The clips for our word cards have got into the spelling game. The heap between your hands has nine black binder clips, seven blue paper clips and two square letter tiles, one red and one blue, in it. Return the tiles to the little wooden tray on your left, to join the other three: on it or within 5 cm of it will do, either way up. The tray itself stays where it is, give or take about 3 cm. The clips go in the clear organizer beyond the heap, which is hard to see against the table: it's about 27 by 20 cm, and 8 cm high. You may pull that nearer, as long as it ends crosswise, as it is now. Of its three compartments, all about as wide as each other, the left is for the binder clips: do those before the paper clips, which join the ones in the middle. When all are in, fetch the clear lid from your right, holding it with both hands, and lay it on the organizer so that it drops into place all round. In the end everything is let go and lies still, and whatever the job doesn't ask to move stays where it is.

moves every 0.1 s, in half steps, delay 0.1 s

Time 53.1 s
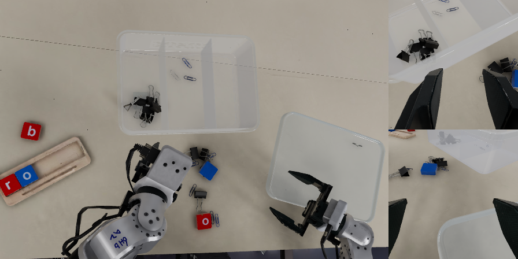C574 R585663233416520551552499585082e615647164 L529651248534560573591501458039e483631193

L569516421518482491500e549586459
L560540425499484503500
L552558422486486507500
L543556436480490509500
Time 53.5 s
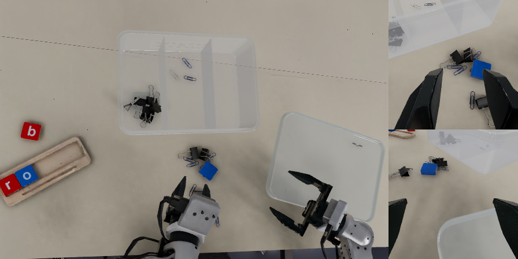C574 R585663233416520551552499585082e615647164 L541657234528557577594499467039e491644187

L531550448480492509500
L515530471487496506500
L507514486495498503500
L501504493
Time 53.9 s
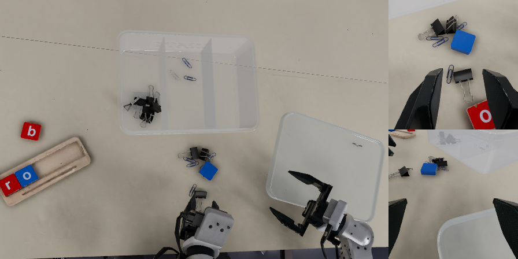C574 R585663233416520551552499585082e615647164 L544663229523564573595501469039e497648186

L502502495
L502502495
L502502495
L503500496
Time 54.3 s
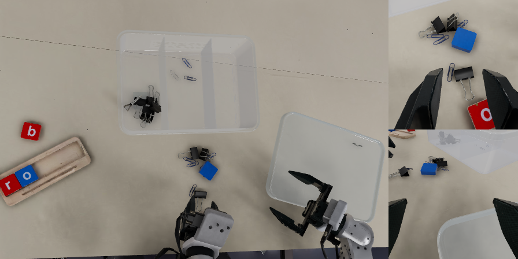C574 R585663233416520551552499585082e615647164 L544663228522565573595501470039e497649185

L504498498
hold
hold
hold
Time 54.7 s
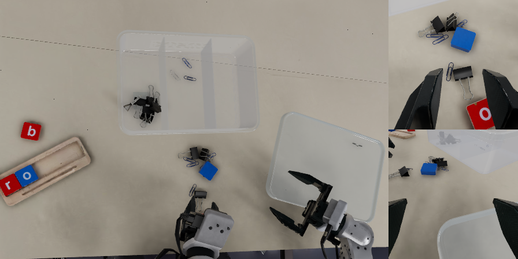C574 R585663233416520551552499585082e615647164 L545663228522564573595501470039e497649185

hold
L506524508
L510546517
L507558519
L502552514
L500534509
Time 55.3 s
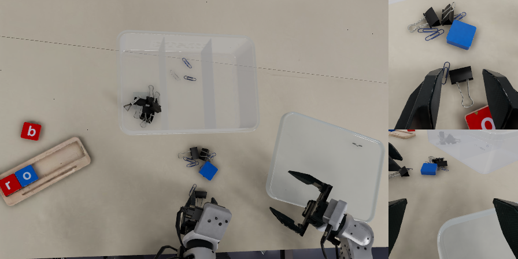C574 R585663233416520551552499585082e615647164 L546672230523565573595500470039e498650183

L500518504
L499506503500500500462
L498504501498500501462
L498502501500500500475
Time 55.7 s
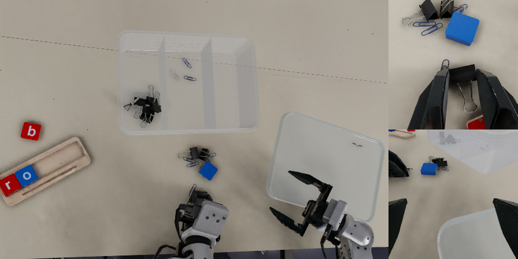C574 R585663233416520551552499585082e615647164 L546674231523565573595500470026e498650182

L498502501500500500476
L498502501500500500476
L498482501
L496462502
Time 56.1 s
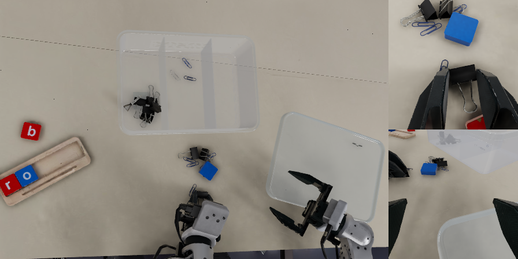C574 R585663233416520551552499585082e615647164 L546673231522564573595501470026e498650183

L497434504
L495420504
L491428509e502482546
L485444511
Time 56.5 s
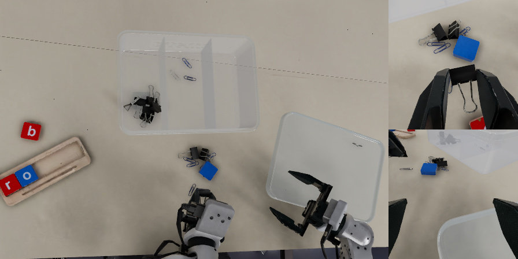C574 R585663233416520551552499585082e615647164 L545661233522564574596501470026e498648188

L488470508
L496488502e480474523
L506500495e494490510
L504498498
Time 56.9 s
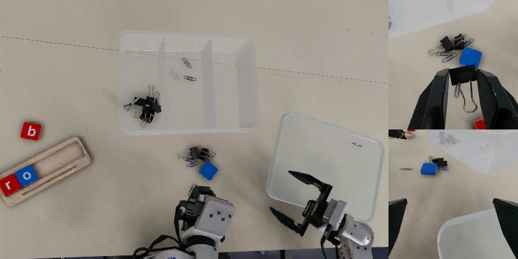C574 R585663233416520551552499585082e615647164 L543658234522564573596501470026e495644193

L504496498
L503496501
hold
hold
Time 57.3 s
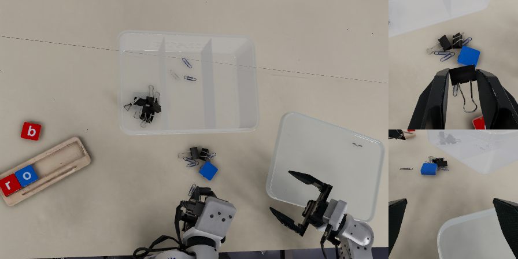C574 R585663233416520551552499585082e615647164 L543657234523564573595500470026e495643194

hold
hold
L487482515504500500490
L473464528510498498490
L453438546517498494490
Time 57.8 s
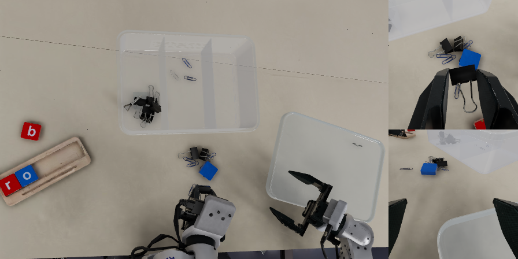C574 R585663233416520551552499585082e615647164 L541655236522562575596501471026e492640195

L443422558521500492490e438432505
L432418572517500494490e436416506
L430424577508498494490
L424450582488496497490
